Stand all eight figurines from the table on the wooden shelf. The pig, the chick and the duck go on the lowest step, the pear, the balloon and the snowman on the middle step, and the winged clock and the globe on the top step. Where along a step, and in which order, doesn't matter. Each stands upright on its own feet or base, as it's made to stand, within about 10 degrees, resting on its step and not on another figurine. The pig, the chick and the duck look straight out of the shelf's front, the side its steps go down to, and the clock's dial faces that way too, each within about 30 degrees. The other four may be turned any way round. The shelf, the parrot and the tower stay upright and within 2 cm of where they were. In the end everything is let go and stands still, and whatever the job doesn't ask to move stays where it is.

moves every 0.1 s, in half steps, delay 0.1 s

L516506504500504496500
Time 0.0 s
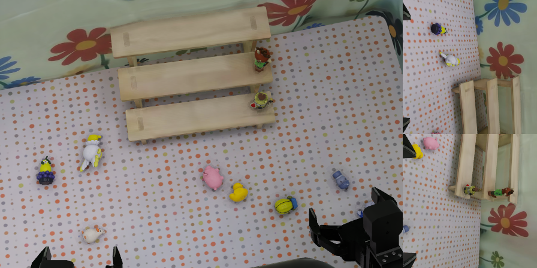C575 R557754292474558578595502531108e591691170 L448755271501559581600499499107e452691147

L531512507501510492500
L567522515503522486500e444514518
L594532520506530481500e430524531
L612542522506540481484
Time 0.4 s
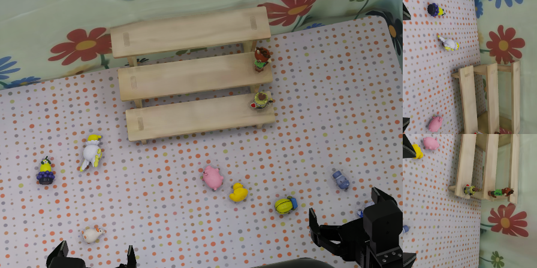C575 R557754292474558578595502531108e591691170 L461759274518556581598490485107e447695151

L622544525508542481484
L622544529509544487469
L624544527511546493478
L622542529510548497470
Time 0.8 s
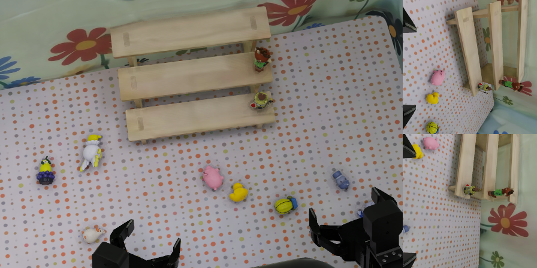C575 R557754292474558578595502531108e591691170 L486768279548548573587482454076e440704163

L622544527510548501480
L620542528511550507478
L622542529509552511487
L621538531508554517492
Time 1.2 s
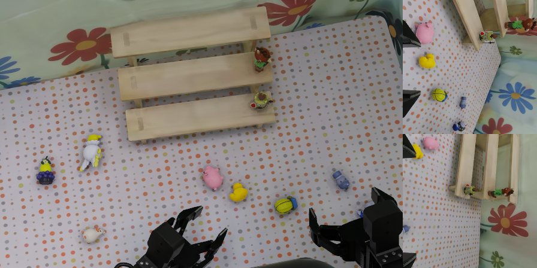C575 R557754292474558578595502531108e591691170 L511778283570547554565490425049e441714182

L619540530506554523500
L604540527504546523500
L586538525502540520500e524512617
L551530515501524512500e510504579
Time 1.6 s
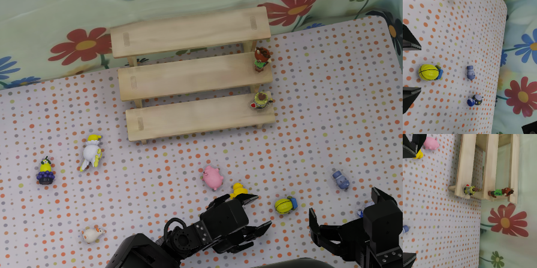C575 R557754292474558578595502531108e591691170 L532787288576557530537499407047e445719202

L523518512502508504500
L508512501
L504504498
hold
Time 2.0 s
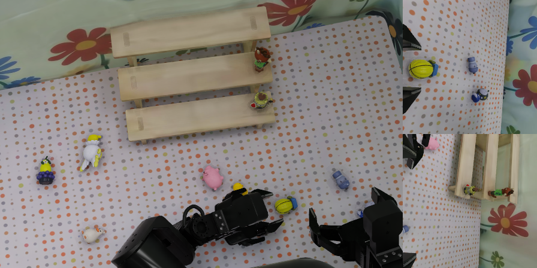C575 R557754292474558578595502531108e591691170 L535789289576559528534500406047e447720210

hold
L514508503500498500500
L525516507500494500500
L531520507
L529522507e515500532
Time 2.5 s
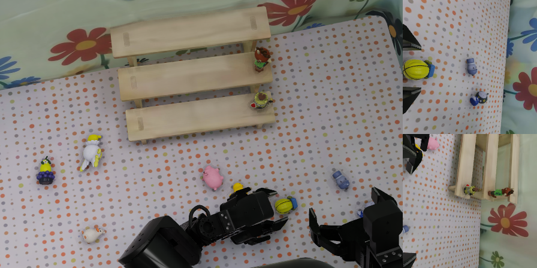C575 R557754292474558578595502531108e591691170 L540792290575558530537500407047e450720212

L517516508e503498530
L510508505
L506504501500500502470
L504502500500500500470
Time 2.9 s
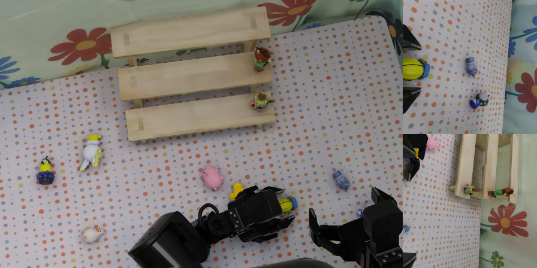C575 R557754292474558578595502531108e591691170 L541794291575559530537500407038e451720216

L502500500500500500479e489498511
L500500500500500500489e489498511
L498496500502502502489
L500488498500500500489
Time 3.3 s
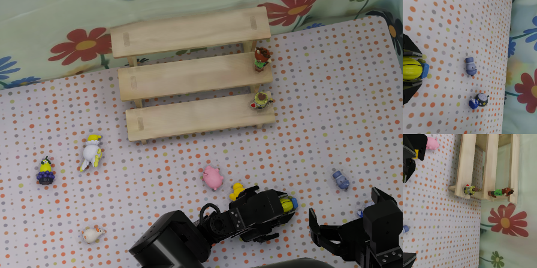C575 R557754292474558578595502531108e591691170 L542794292575559530536501407029e450720217

L494464499504508500490
L484444498508514503490
L464434516525538513490e423478544
L449432527538560520490e412464577
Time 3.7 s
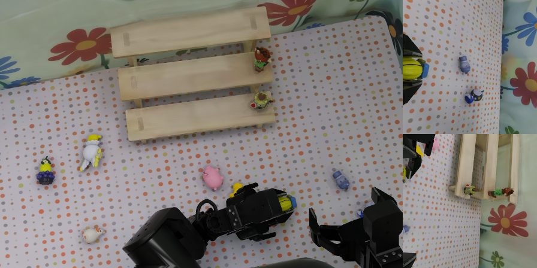C575 R557754292474558578595502531108e591691170 L539784291577560523522508403029e442717220

L431438549547562527490
L434442554549558529490
L433452561549554535490
L432454571548550537490
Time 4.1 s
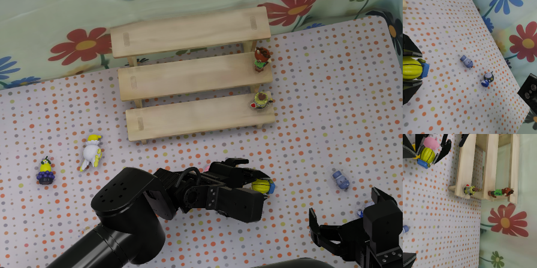C575 R557754292474558578595502531108e591691170 L525773301570571513474541413029e429709234

L433460580546544541490
L431466587546538543490
L434470592544534545490
L432476595541532549490
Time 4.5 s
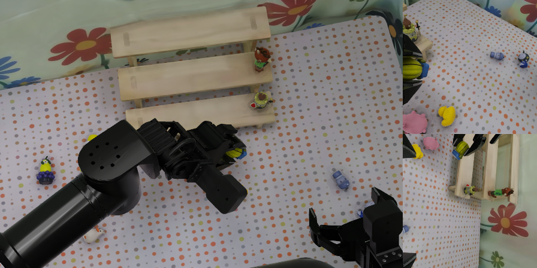C575 R557754292474558578595502531108e591691170 L511767318549584521437552442029e425698249

L436476596537530552490
L438476596533528554490
L440478596530528557490
L438482596528526561490
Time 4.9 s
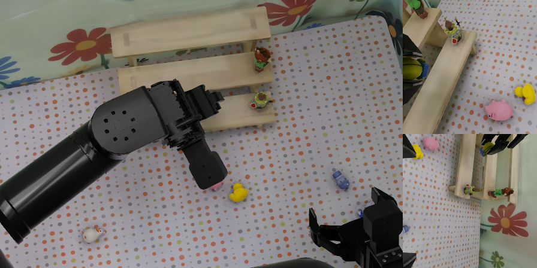C575 R557754292474558578595502531108e591691170 L498763338519591536410531470029e428688261

L448490579522522557490e549462549
L455496562517518554490
L475508530507510529490
L491512509501504508490
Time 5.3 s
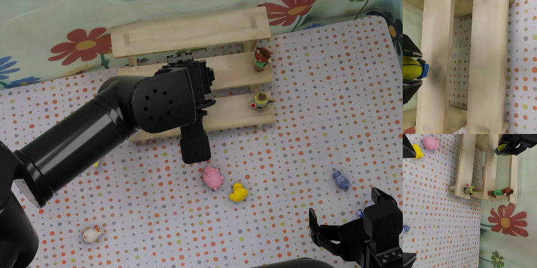C575 R557754292474558578595502531108e591691170 L490761351494588547401501485029e436682269

L492510501
L498504498
hold
hold
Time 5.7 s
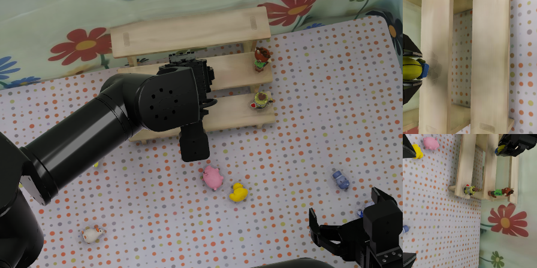C575 R557754292474558578595502531108e591691170 L489763351493588547401500485029e437682270

L496502498
L496502498
hold
hold
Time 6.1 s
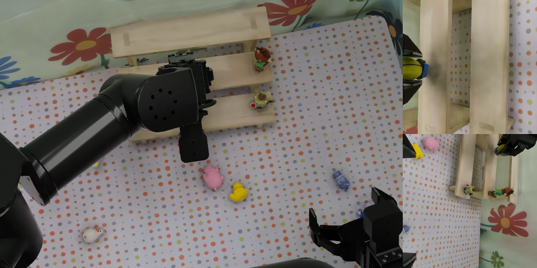C575 R557754292474558578595502531108e591691170 L489763350493588547401500485029e437682270

hold
L500506498
L498512496502500502490
L498514496
L501516494
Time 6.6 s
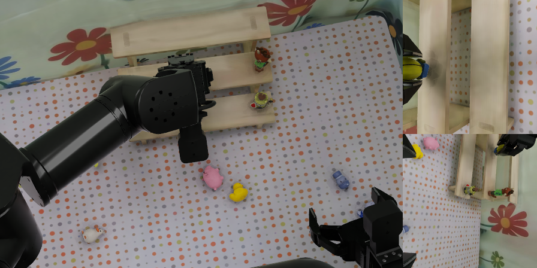C575 R557754292474558578595502531108e591691170 L489764350492588547401499486029e437682269

L500510498500500500519
L500506498500498500519
L500502500500498500514
hold
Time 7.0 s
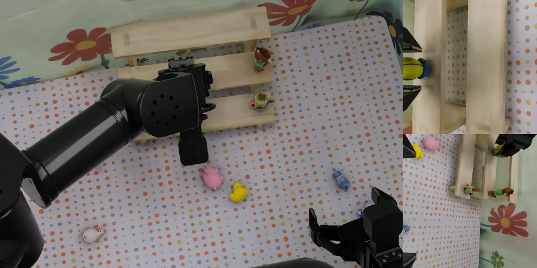C575 R557754292474558578595502531108e590691170 L489765350492588547401499485045e438683269

hold
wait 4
R508506501494506501500 L502496498
R514514499487512505500 L502490496
R528520503477528510500e490522517 L500472482
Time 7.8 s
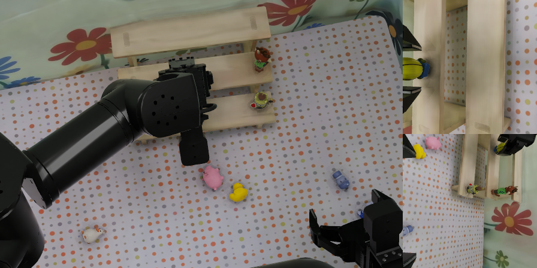C575 R558756291476561575596505527108e588693171 L489765349492588547401499485046e435683268

R540530504465538512500e477540530 L493456469
R539528508463540512481 L470466437
R543526512463544512481 L449484408
R541524512464542514470e495558570 L433504391
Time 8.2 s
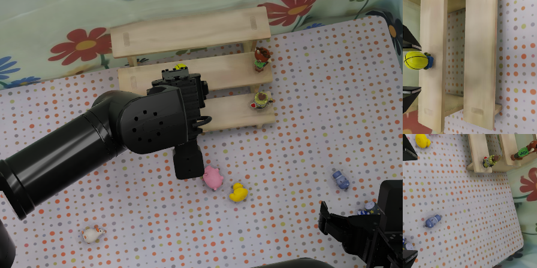C575 R566764290490580559598518493092e582702179 L482758338491588548401499484046e424682262

R547526513467540513481 L437506387
R549532509463540512474 L435506387
R545534509460542514482e502544583 L436506385
R547536511458548516479e501538585 L436506385
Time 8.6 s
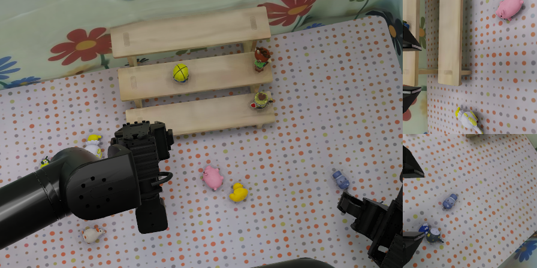C575 R574771290495594535589520459061e581712194 L468759316492587548401499484046e405682246

R547540509454550515487 L436508385
R541538508456548516492 L438508385
R533536509460546518500e563502555 L436506385e445468394
R526542505466538515500e603484537 L436506385e453458393
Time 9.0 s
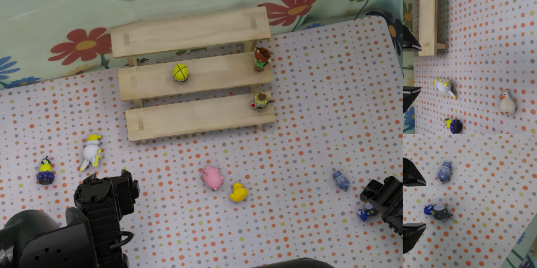C575 R582779291490599506565512425048e583716208 L454760293492587548401499485046e392675226

R527554491465528508500 L434506383
R507544489479514506500 L439504391
R502524500494502499500 L444506396
R496510502e540484502 L461506426
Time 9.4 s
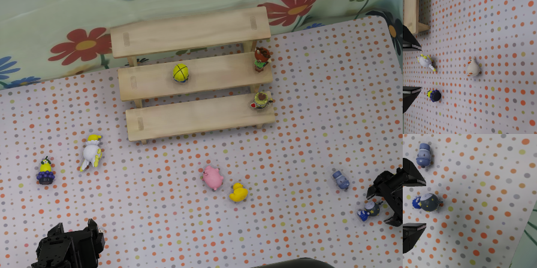C575 R586787289486599492555501416048e596714213 L441760273492587549401499485046e385666209

Re552478499 L475506447
R503502492 L490502477
R499502494 L497500490
hold
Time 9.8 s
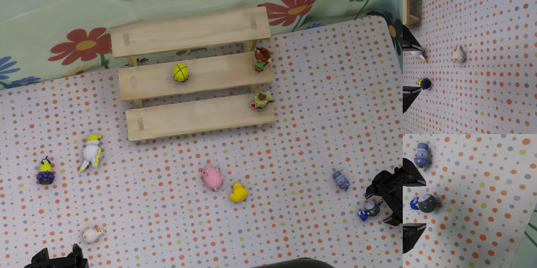C575 R586787290487599492555501417048e601712214 L438761266492588547401499485046e384661203

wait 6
R498516500
R494530501500498500500
R494538499e521492514
R492538499500496500500e525490515
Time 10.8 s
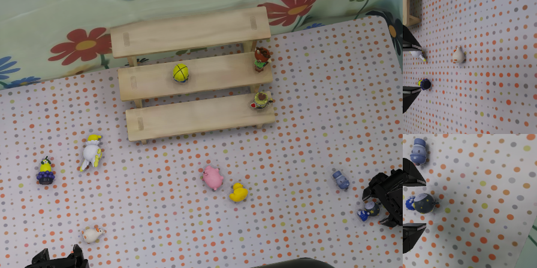C575 R584793290486599493556502417048e602712215 L438761266492588547401499485046e384660203

R498528496
R498516498
R500506504502500500470
R500502502500500500470
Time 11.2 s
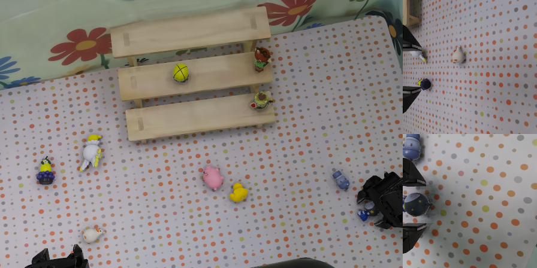C575 R584796289486599493557502418039e604711216 L438761266492588547401499485046e384660203

R502500500500500500479e514492503
R502502500500500500488e514492503
R502494498500500500488
R498486498500500500488
